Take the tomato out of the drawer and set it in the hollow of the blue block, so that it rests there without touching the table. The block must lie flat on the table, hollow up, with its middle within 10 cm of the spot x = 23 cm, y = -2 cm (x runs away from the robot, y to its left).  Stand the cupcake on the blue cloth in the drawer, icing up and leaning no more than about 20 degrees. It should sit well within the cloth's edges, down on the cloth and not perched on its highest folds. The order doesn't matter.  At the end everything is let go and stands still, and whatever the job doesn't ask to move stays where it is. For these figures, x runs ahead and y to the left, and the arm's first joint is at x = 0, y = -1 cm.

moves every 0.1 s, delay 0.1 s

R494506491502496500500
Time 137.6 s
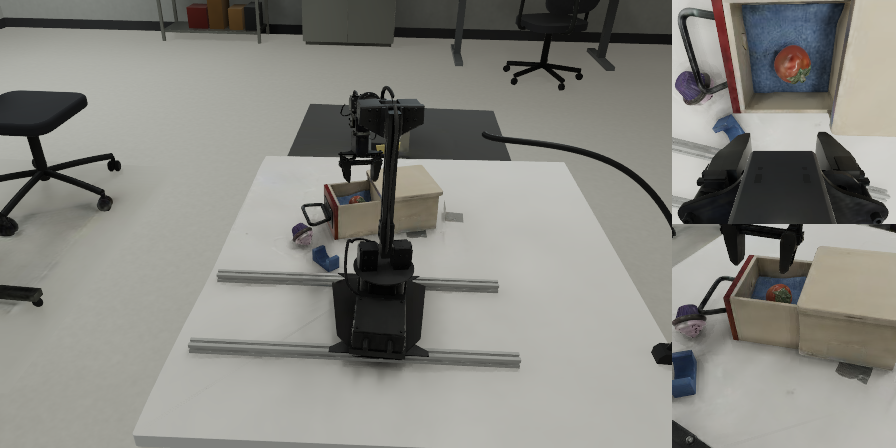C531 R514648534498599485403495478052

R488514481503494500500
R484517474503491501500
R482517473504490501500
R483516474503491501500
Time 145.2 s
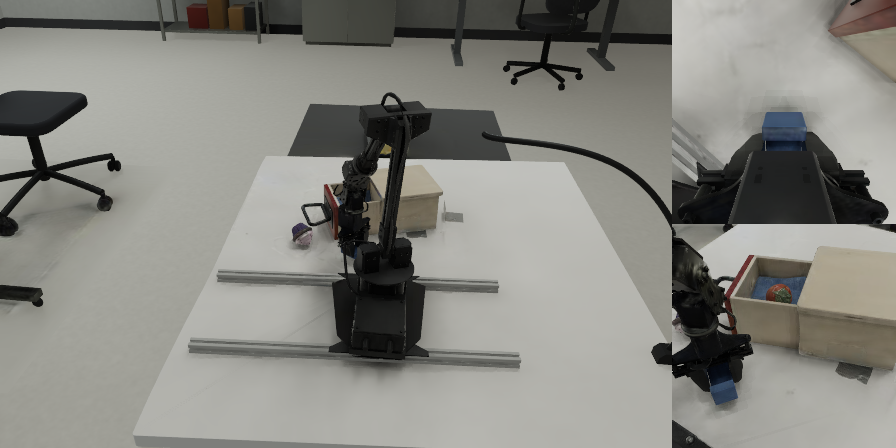C531 R514678509498600501436500423029

R539499504501496500490
R538500504500496500490
R538500504500497500490
R535500504501497500490
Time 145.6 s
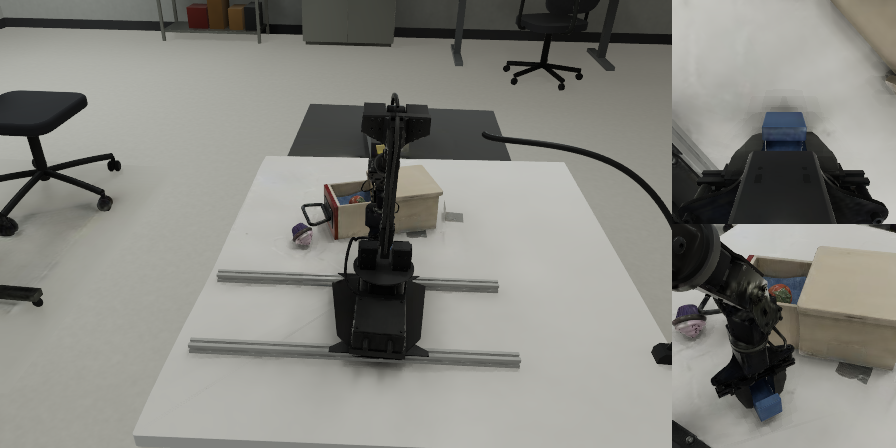C531 R526678510498600501445500417029

R530501504501498500490
R522501503500499500490
R517502503501499500490
R514504503501498501490
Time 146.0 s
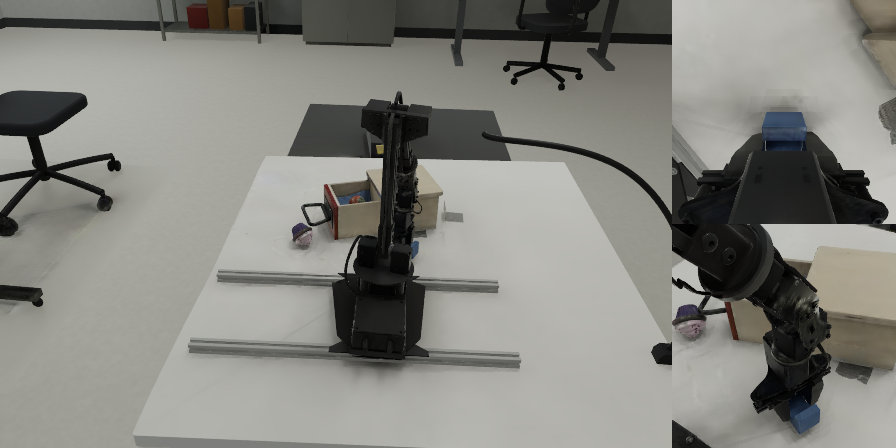C531 R537678511499600501450500413029

R513504503
R511504503500500500490
R508503502
R504504501
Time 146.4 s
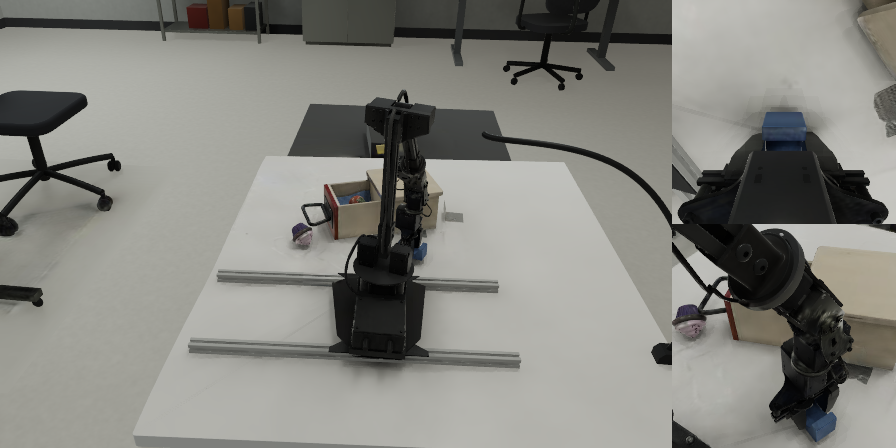C531 R541680512498600500452499412029

R502506501
R502507502
R501505501
R500504500
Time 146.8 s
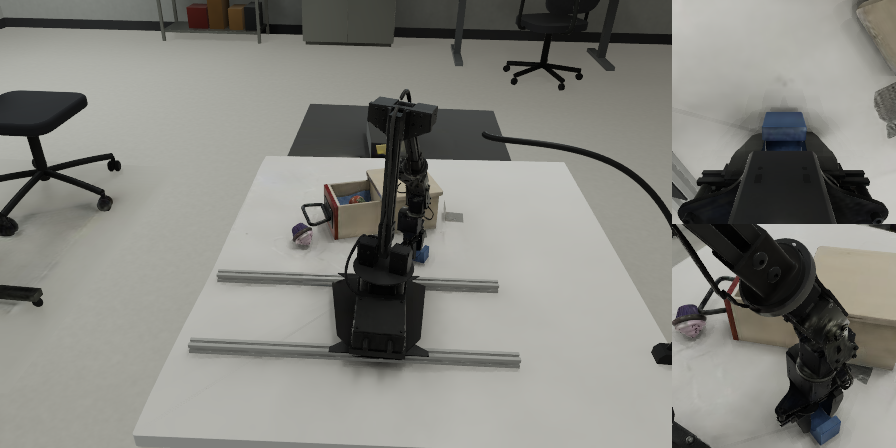C531 R542682512498600501452500412029

R500502501
hold
R500501501501500500523
R500501501501499500523
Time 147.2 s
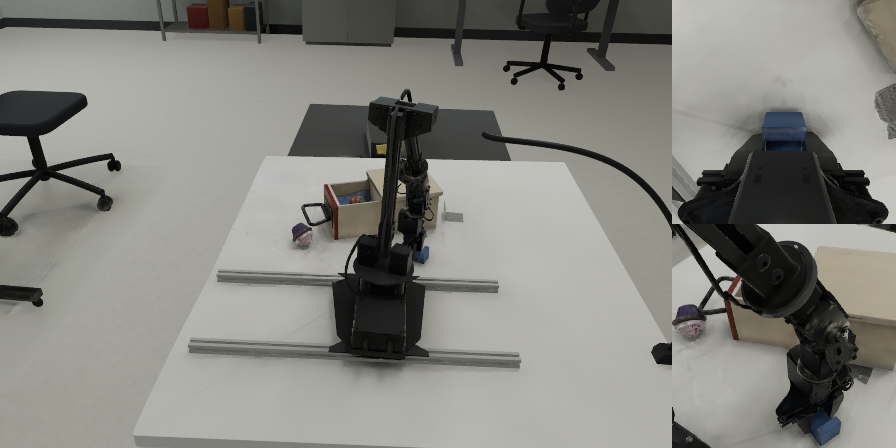C531 R543683513498600502452501412035

R500500500500500500515
hold
hold
hold
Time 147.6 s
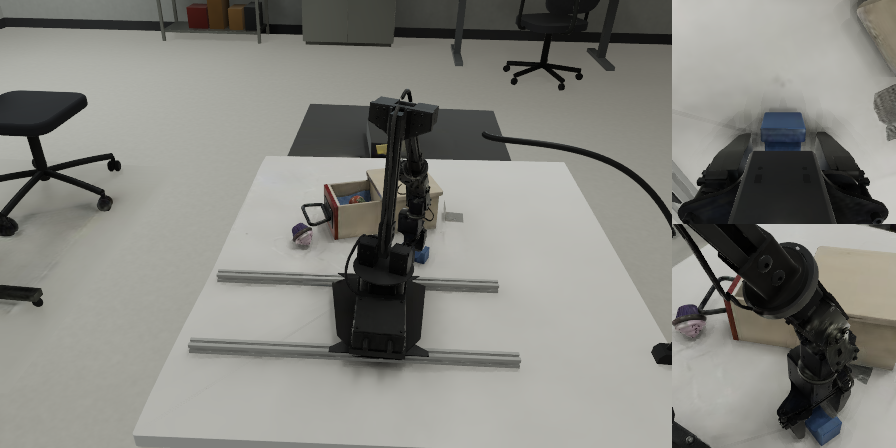C531 R543683513498600502453501412050

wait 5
R500488500
R499476501
R495463507500500499500
R492455514502500497500
R485452520502498496500
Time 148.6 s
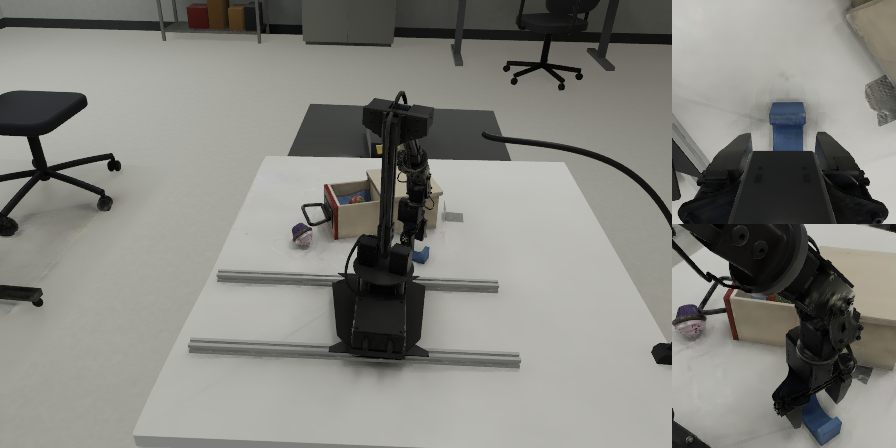C531 R541671513498600499450498413050

R480452524502497496500
R474459529501497496500
R471467530500497496500
R470482529500496496500
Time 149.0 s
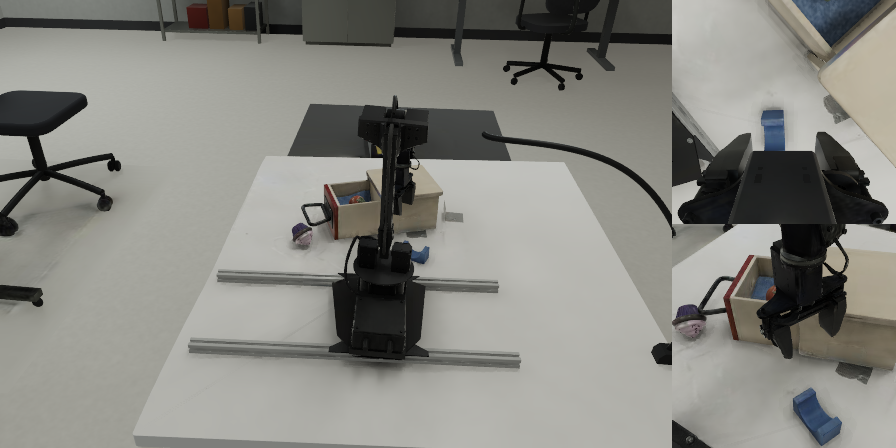C531 R534655522502600500449501414050

R471495527499496497500
R472500524498497498500
R473502524498498497500
R473503525498498497500
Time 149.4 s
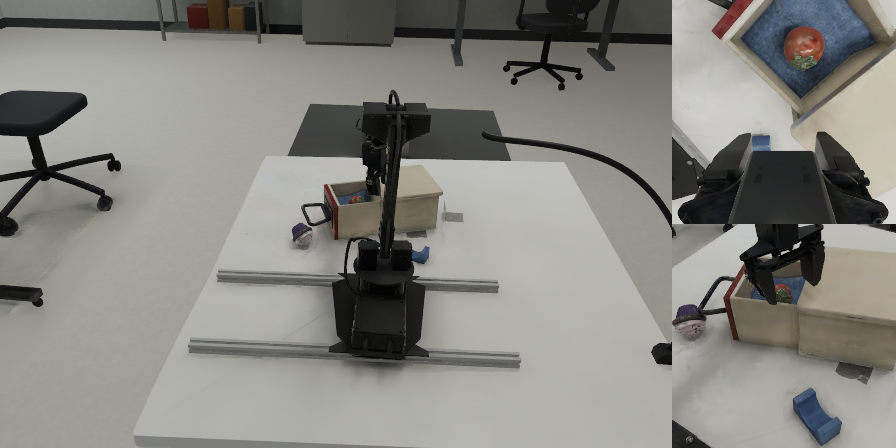C531 R523652533506600501450504413050

R473504524497498497500
R482504515498498498500
R486506512498498498500
R487508512
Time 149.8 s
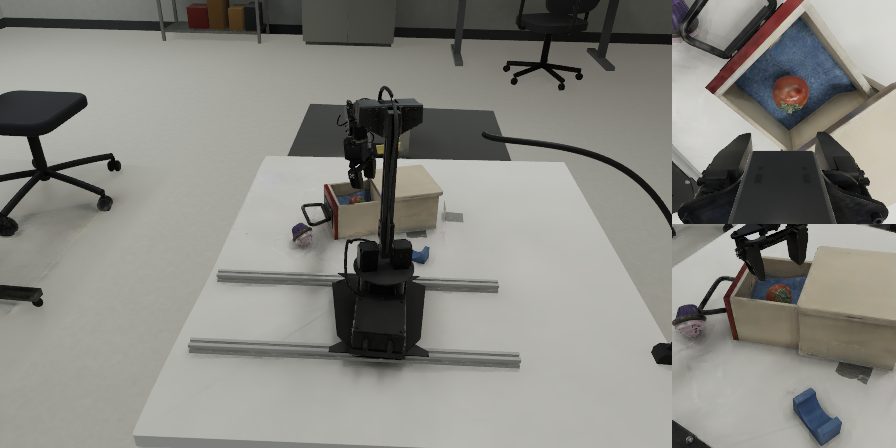C531 R515652542508600500451504413050

R487509512498499498500
R489507510499499497500
R494504505
R497506501
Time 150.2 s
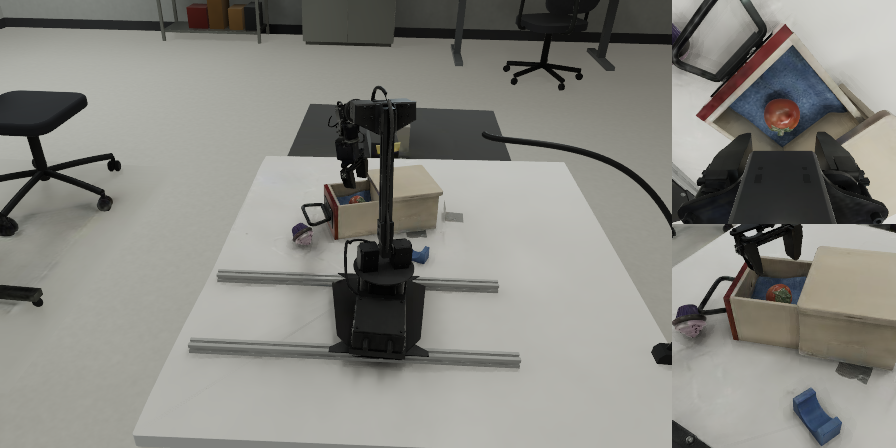C531 R511655546510599499452504413050

R499508501
R498509501499500498500
R498509502
R498508501
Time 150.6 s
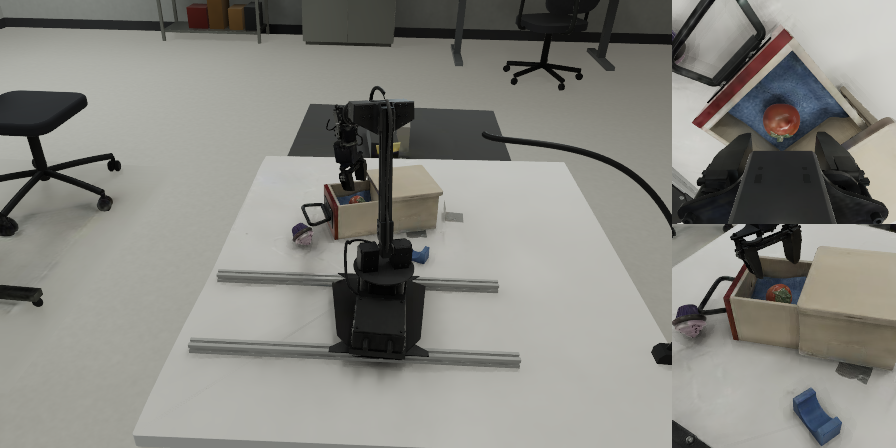C531 R511657547512599498451504413050

R499507500
R500507500499500499500
R500505499
R500503499
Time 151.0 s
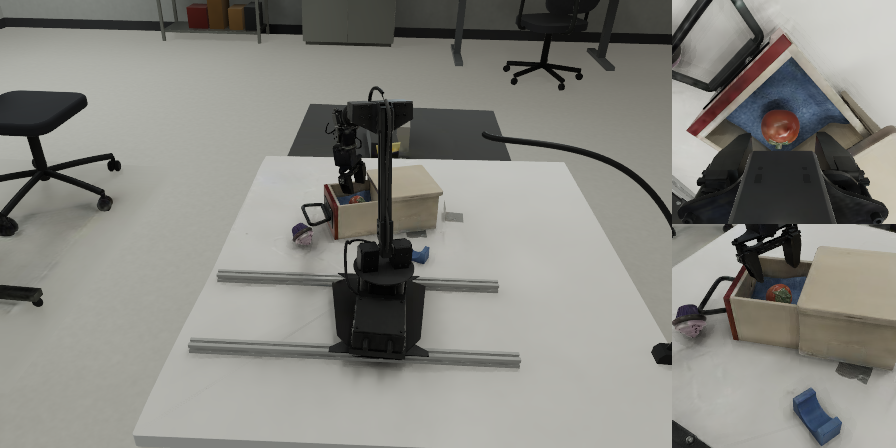C531 R511659547512599498452504413050

hold
hold
hold
hold
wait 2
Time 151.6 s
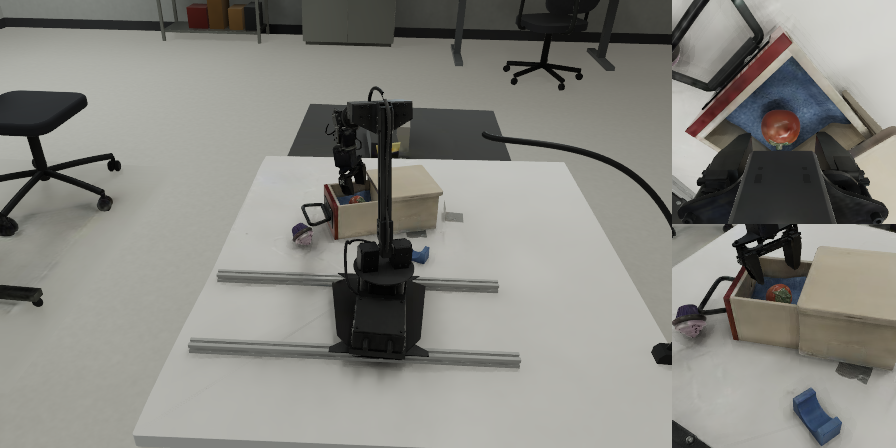C531 R511660547513599498452504413050

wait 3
R501505500
R502509500
R504514499
R506516499
R505511499
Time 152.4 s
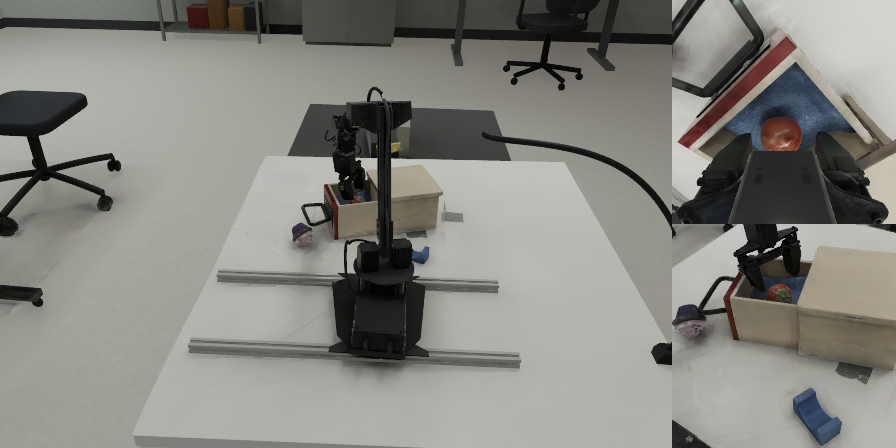C531 R511665547512599498453504412050

R504509499
R504510500
R505510499
R505508499
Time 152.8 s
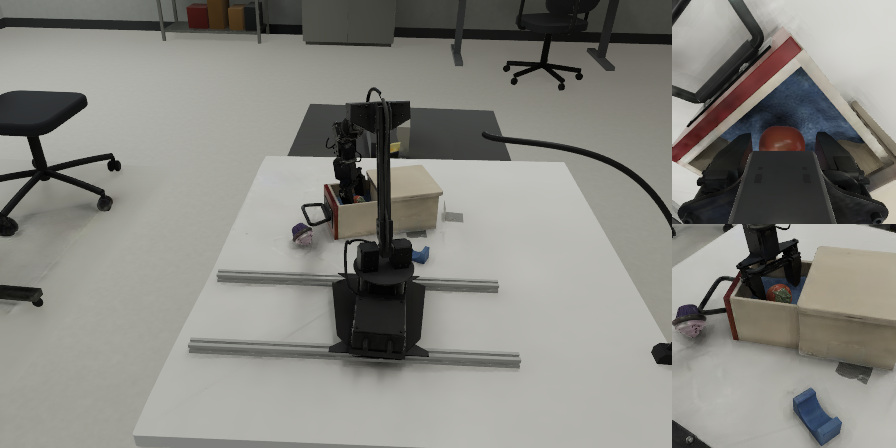C531 R511668547512599498453504412050

R504504500
R503504500
R504506500
R504507500
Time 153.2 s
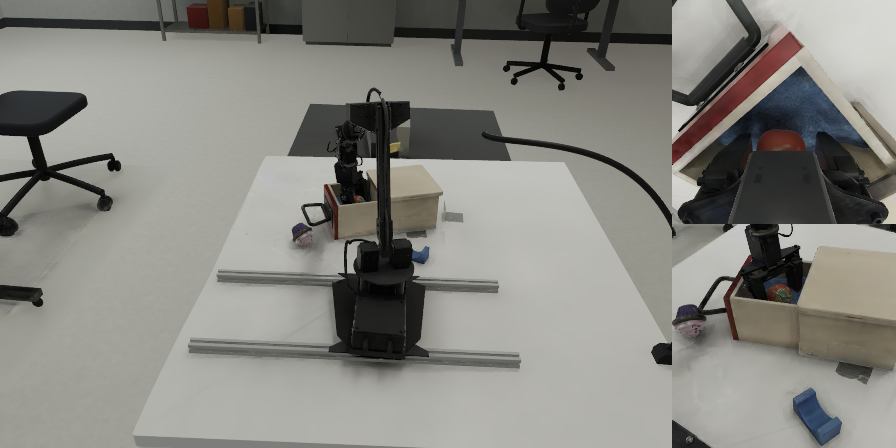C531 R512670547512599498453504412050

R504506499
R503503500
R503501500
R502499501500500500482
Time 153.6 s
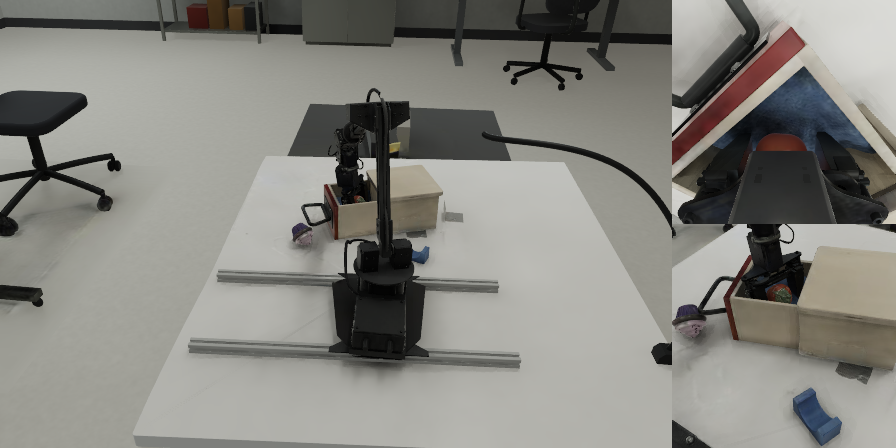C531 R512672547513599498453504412050

R502499501500500500482
R502500500500500500490
R502500500500500500494
R502499501500500500494
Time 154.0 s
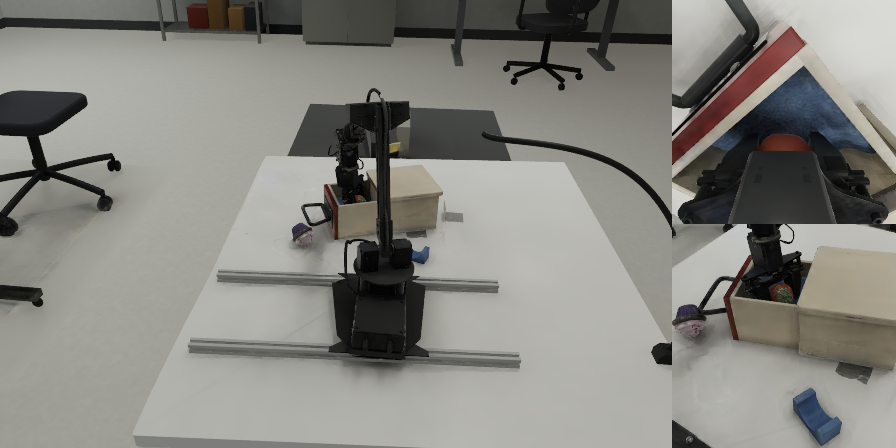C531 R512672547513599498453504412039

R502499501500500500494
R502500500500500500504
R502500500
R502499500
R502500501
R502500501
R502499500
R502499500
R502500501
R502500501
R502499500
R502499500
R502500501
R502500501
R502499500
R502499500
R502500501
R502500501
R502499500
R502499500
R502500501
R502500501
R502499500
R502499500
R502500501
R502500501
R501487501
R501475501
R500463501
R498452503
R505458495
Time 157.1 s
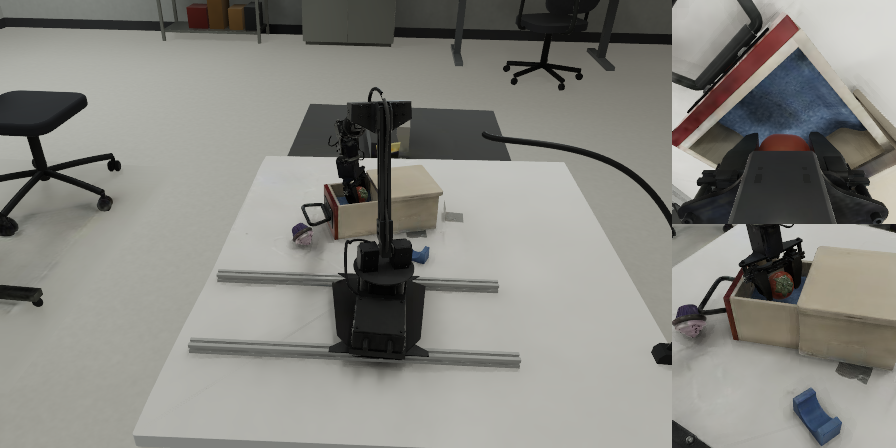C531 R513663546514599495452503412039

R512466487
R519479479
R524490473
R525494473
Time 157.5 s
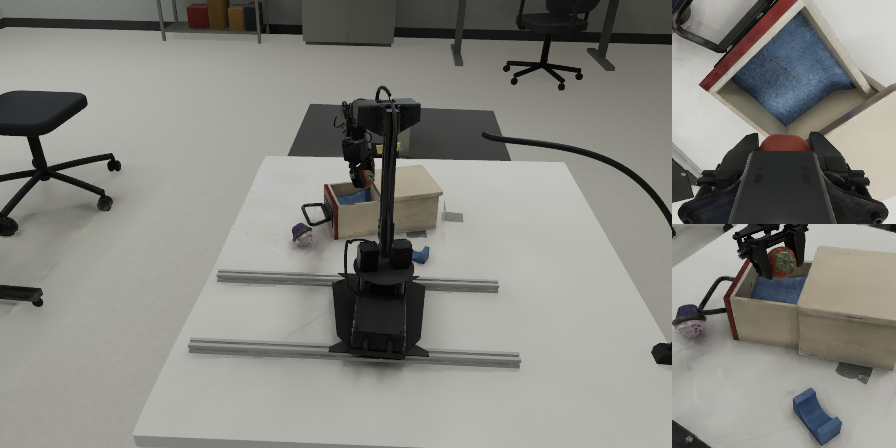C531 R519653538514599496453503412039

R526496474
R527498474
R527498473
R517497484
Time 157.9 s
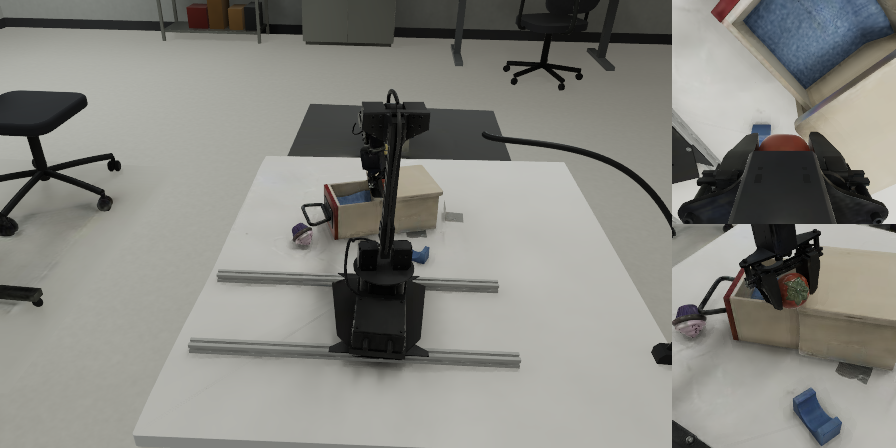C531 R527653529513599495453502412039

R516503485
R520512480
R522513477
R520517481501501499500
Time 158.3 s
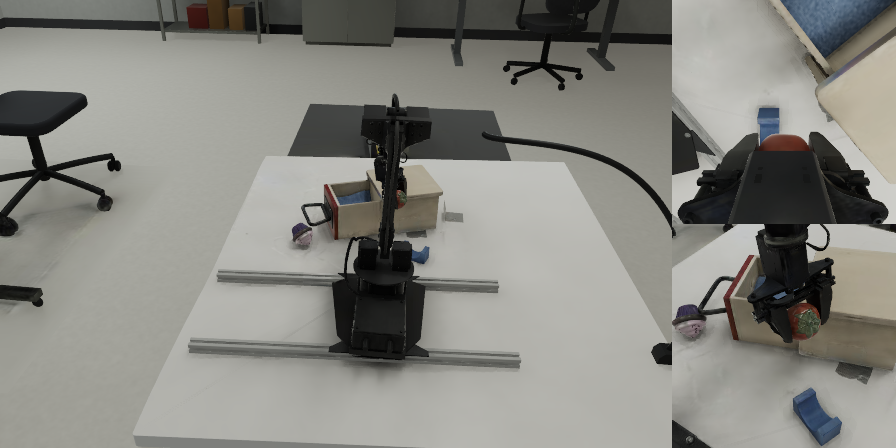C531 R534657522513599496453502412039

R517521484
R514519485
R512515488
R507509493
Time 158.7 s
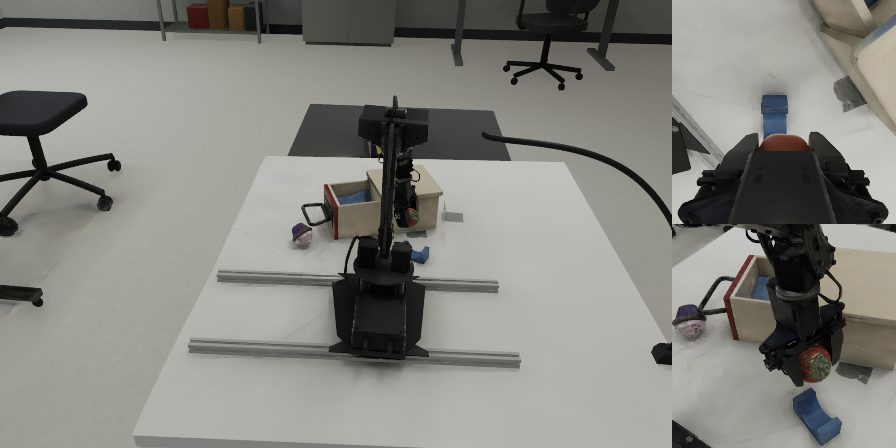C531 R540664516514599498453505412039

R505508495
R505509497
R505510495
R504508496
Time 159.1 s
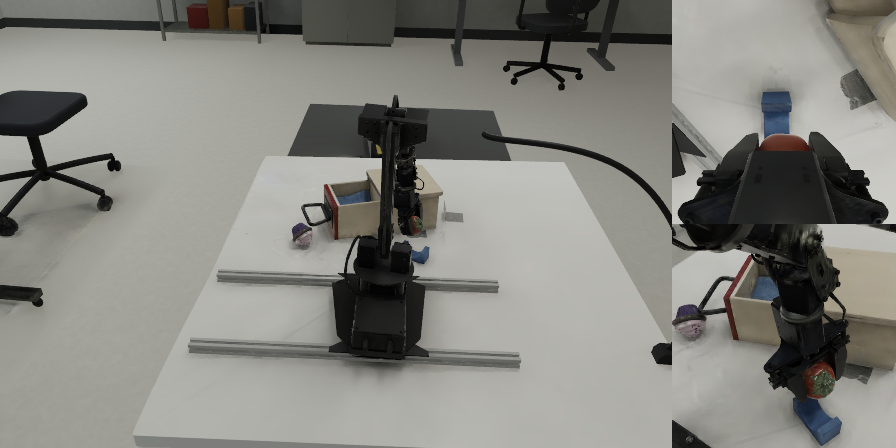C531 R542668514514599499453505412039

R504507496
R504506497
R503504497
R502505498
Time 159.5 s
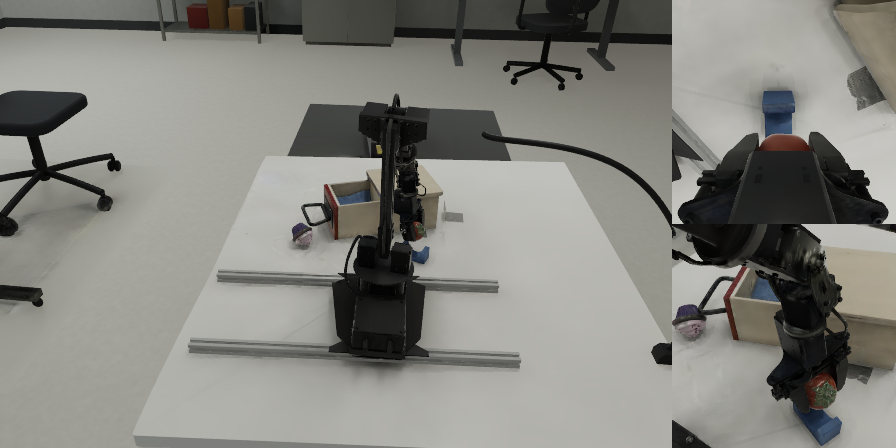C531 R543670513514599498453505412039

R502506499
R502504499
R502501498
R501500499
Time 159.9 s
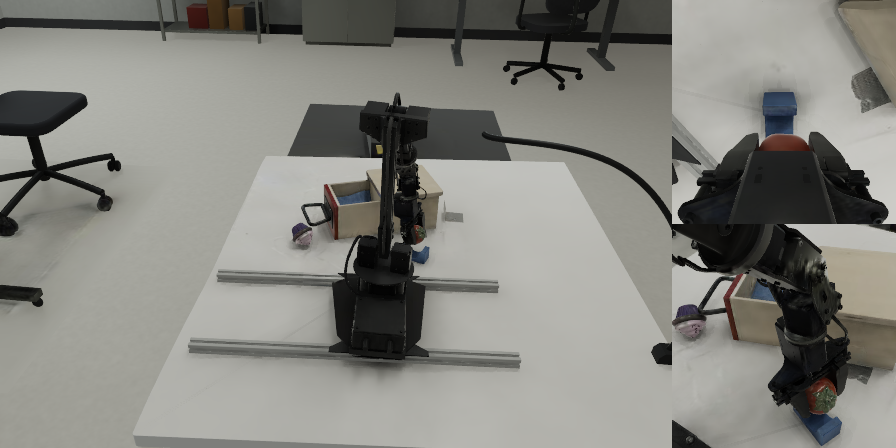C531 R543672513514599498453505412039

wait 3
R501503500
R501505500
R500508500
R499509499
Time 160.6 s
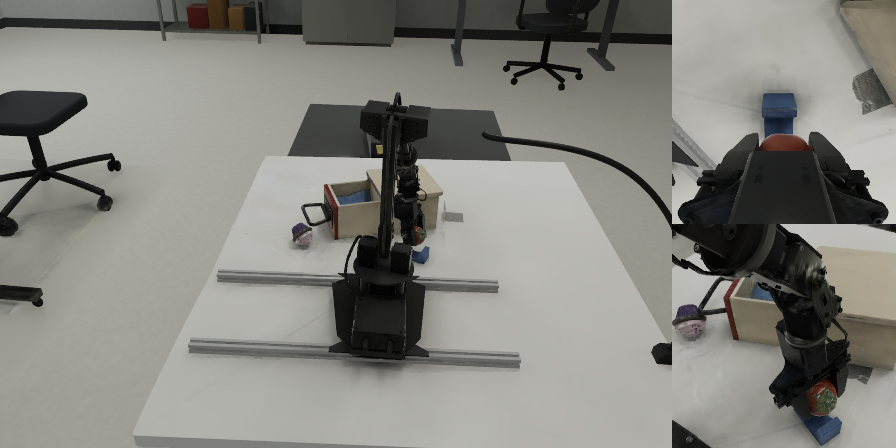C531 R543674513514599499454505411039

R499506499
R499506500
R499507501
R499507500
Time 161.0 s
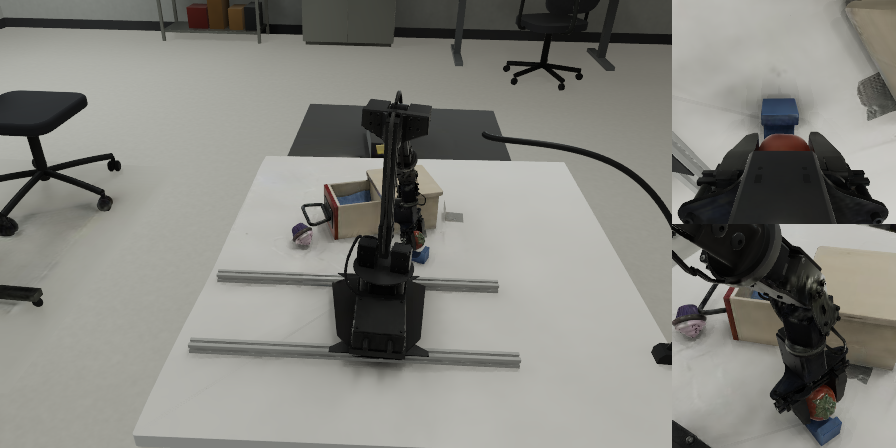C531 R543676513514599498454505411039

R499507499
R499507499
R499504500
hold
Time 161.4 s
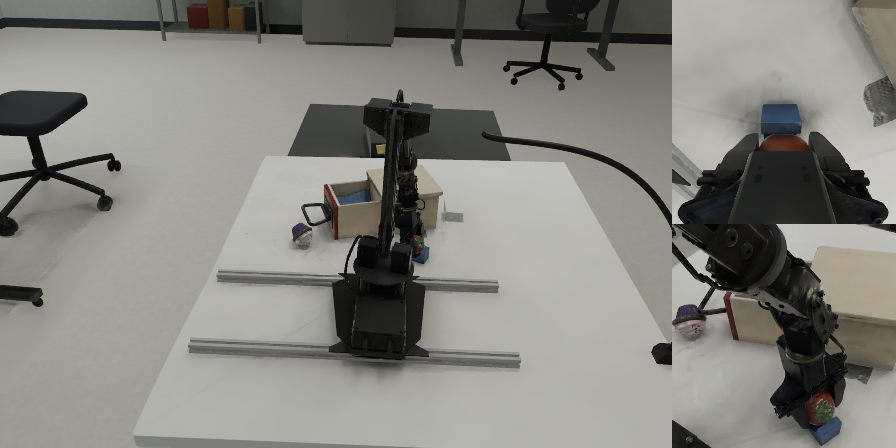C531 R543679513514599498453505412039

R500501500500500501514
R500501500500500500512
R500500500500500500507
hold
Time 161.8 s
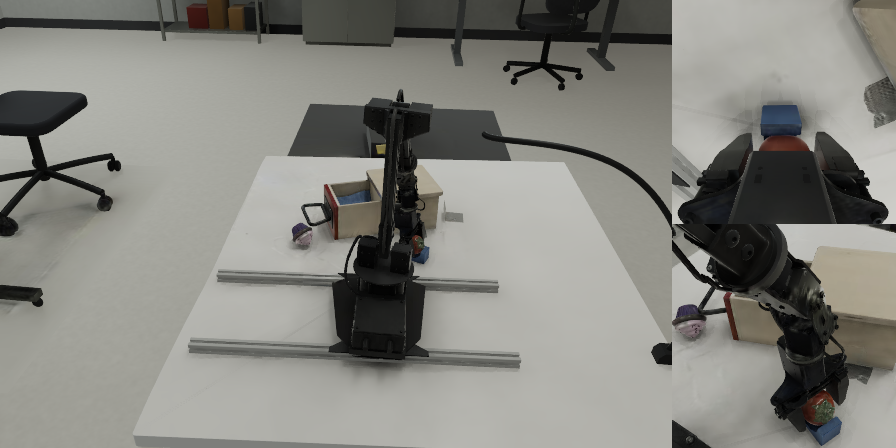C531 R543679513514599498453505412050

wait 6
R499493500
R498487501
R493478505504503500500
R487471509508505500500
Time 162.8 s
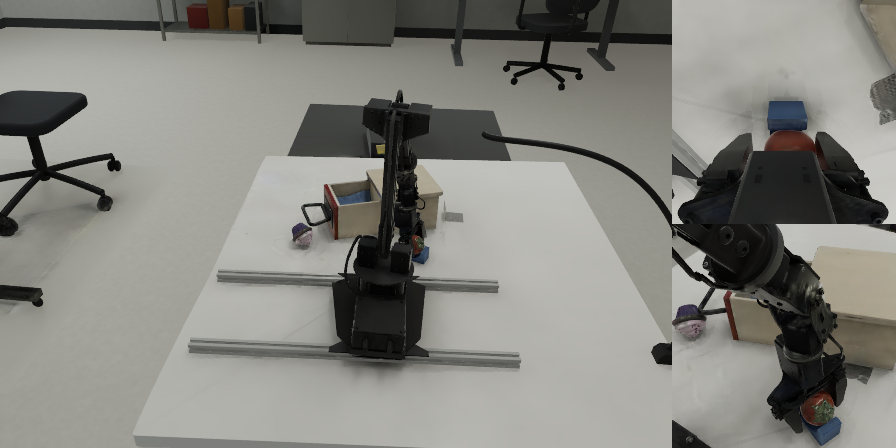C531 R542676512513599496452503412050

R480479513513507500500
R475490514517509501500
R471497511517508503500
R468501507517507505500
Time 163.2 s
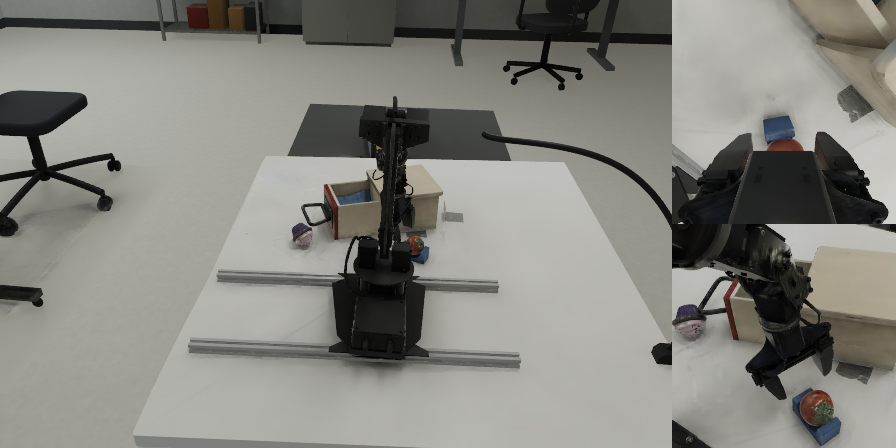C531 R535670516513598512442517421050

R465503505517504507500
R463506502516503508500
R462507500514500510500
R461507498513497513500
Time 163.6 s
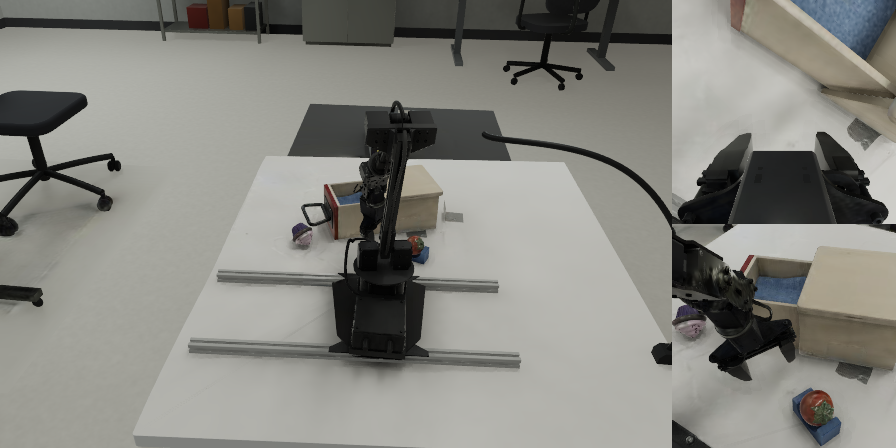C531 R521672518505594534431527433050

R464506497511497515500
R466507496509496515500
R469505497507497517500
R470505496505496517500
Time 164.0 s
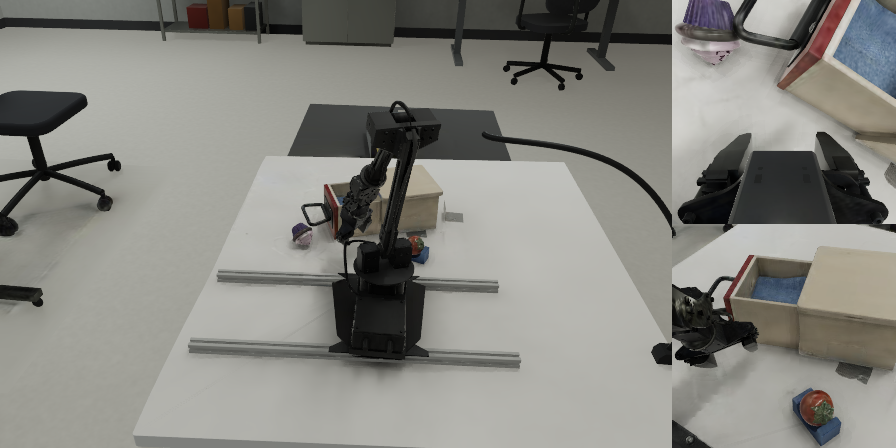C531 R505674518481584551426522437050

R472504498503494517500
R475503499502494517500
R478502500501496517500
R481502501500497517500
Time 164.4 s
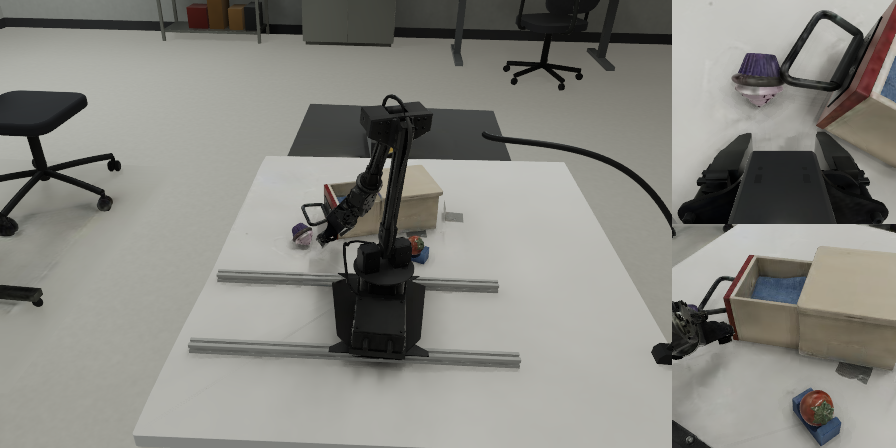C531 R493674518455572553428506431050

R490502501500499510500
R493503502500499510500
R489500505502498514500
R494503503500499510500
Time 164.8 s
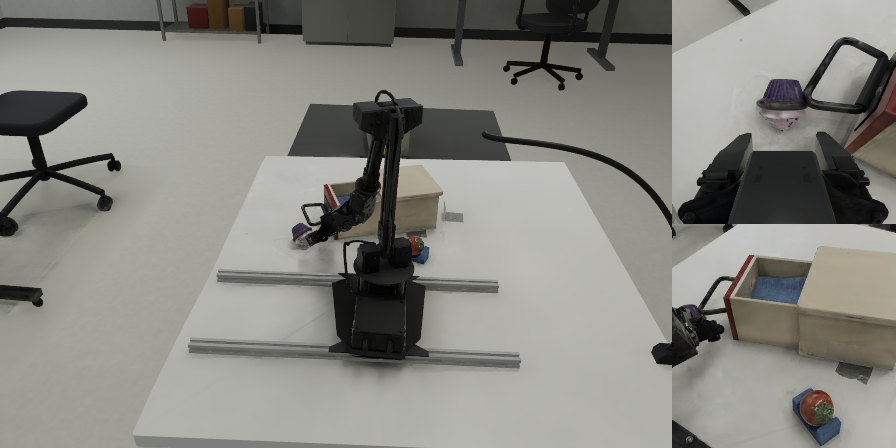C531 R488674519440561552431494428050

R496503505500499510500
R495501507502498512500
R497502507502499510500
R501503507503500510500
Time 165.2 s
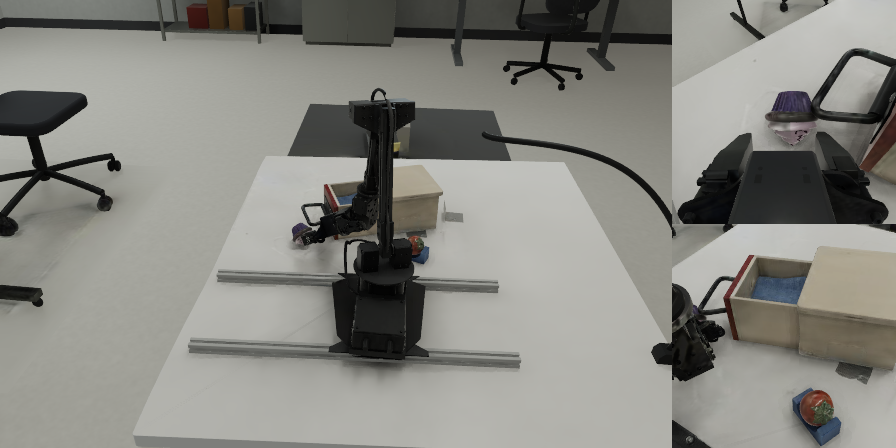C531 R485675520430550551435485426050

R502504508505499512500
R504505506503500509500
R505505505502502505500
R504503504503501504500
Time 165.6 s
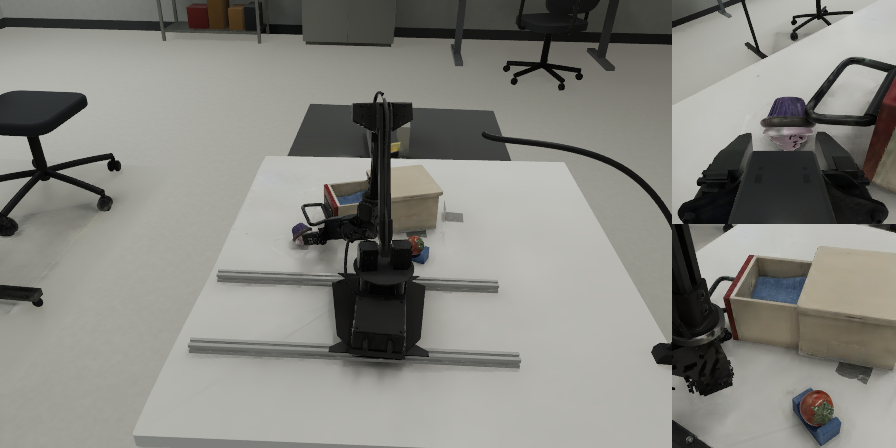C531 R486675522424537553438481424050

R503502503502501503500
R502502502
R500501502
hold
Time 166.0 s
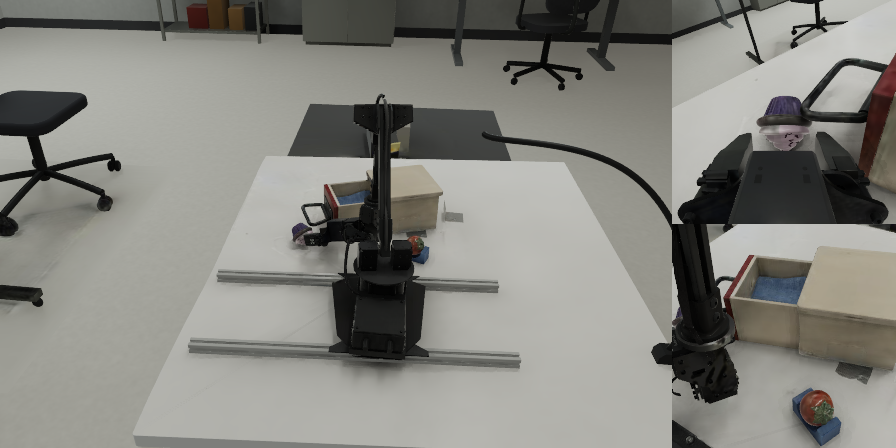C531 R486676522423535554438481424050

hold
R500499502
R501499502
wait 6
R497501502502501499500
R494503502503502499500
R491505502503502499500
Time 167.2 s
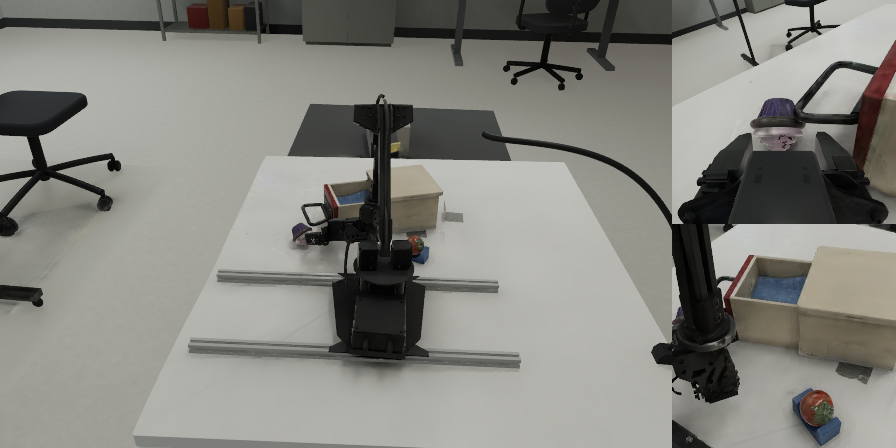C531 R487676524425533558435484426050

R488507501502501499500
R490505499
R491504499
R493503502501499500500
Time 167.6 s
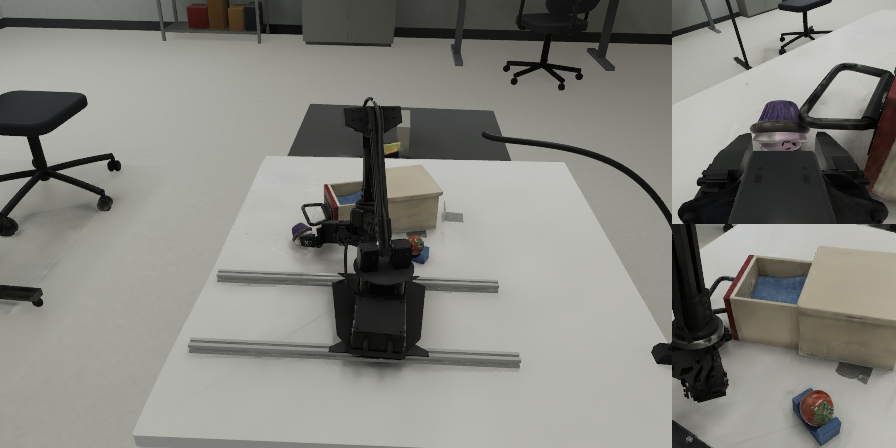C531 R484678525427532560434486426050

R492503503
R495503501
R495503500
R495502502
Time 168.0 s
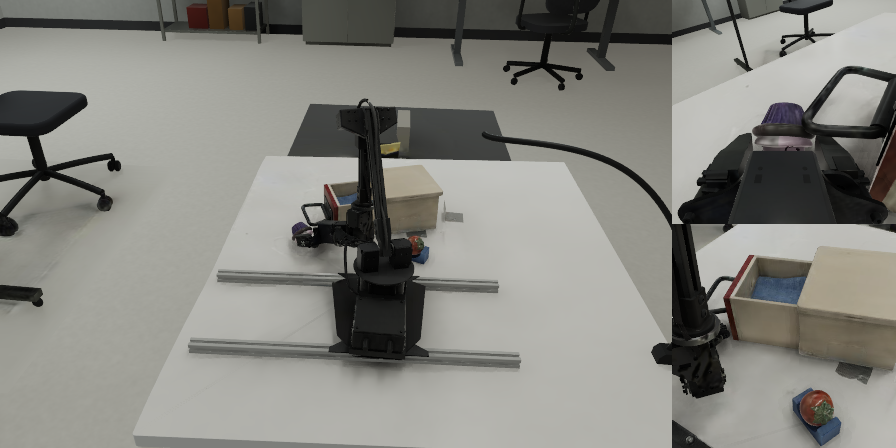C531 R482678526426531560434487426050

R496502501
R498501499
R499501499499500500492
R499502499499500500492
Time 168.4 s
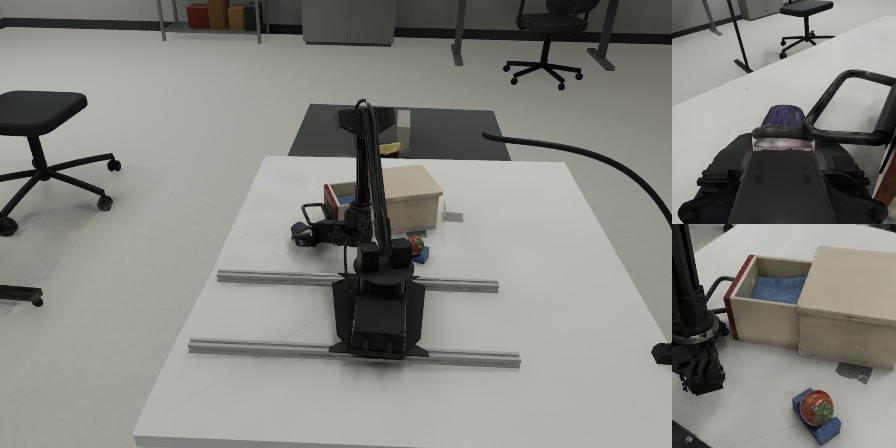C531 R481678527426530560434488425049

R499501499499500500493
R499501499499500500494
R499502499499500499494
R499502499499500500504
R499502498
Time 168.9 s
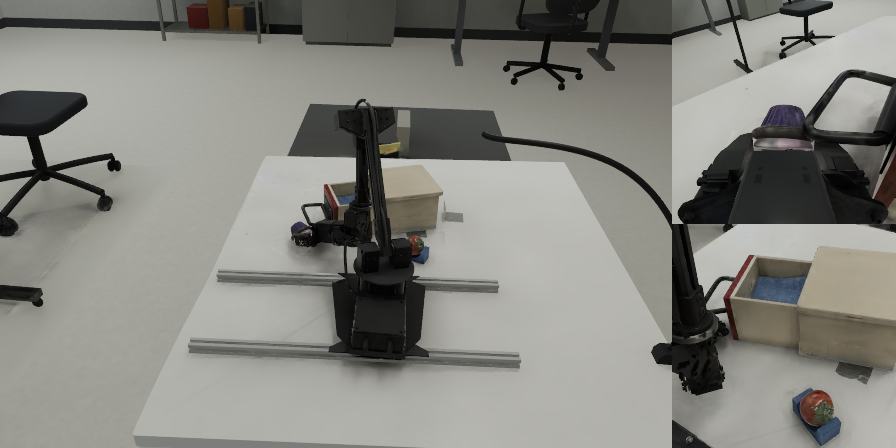C531 R481678527426530560434488426049

R499501498
R499502498
R499502498
R499502498
R499502498
R499502499
R499502498
R499502498
R499502498
R499502498
R499502498
R499502498
R499502498
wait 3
